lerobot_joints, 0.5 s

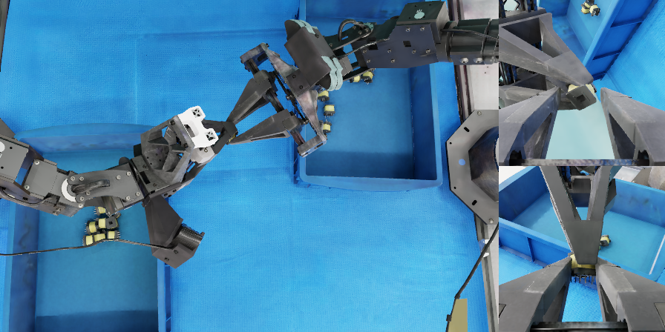R joints -20 5 34 105 51 -129, 6 7 219, -50 83 -25, 86 51 1, 14. L joints -18 -3 31 75 42 -9, -2 21 221, 44 -74 -50, -25 44 -86, 29. Camera -163 9 802, 21 -4 -98, 0 -100 4
{"right_j1.pos": -19.8, "right_j2.pos": 5.2, "right_j3.pos": 33.6, "right_j4.pos": 104.9, "right_j5.pos": 50.9, "right_j6.pos": -129.2, "right_grip.pos": 23, "left_j1.pos": -18.2, "left_j2.pos": -3.2, "left_j3.pos": 31.4, "left_j4.pos": 74.8, "left_j5.pos": 41.8, "left_j6.pos": -9.4, "left_grip.pos": 48}

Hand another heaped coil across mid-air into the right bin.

{"right_j1.pos": -21.5, "right_j2.pos": -2.7, "right_j3.pos": 36.8, "right_j4.pos": 93.0, "right_j5.pos": 45.2, "right_j6.pos": -115.5, "right_grip.pos": 0, "left_j1.pos": -23.1, "left_j2.pos": -6.4, "left_j3.pos": 30.8, "left_j4.pos": 55.7, "left_j5.pos": 49.9, "left_j6.pos": -2.9, "left_grip.pos": 50}
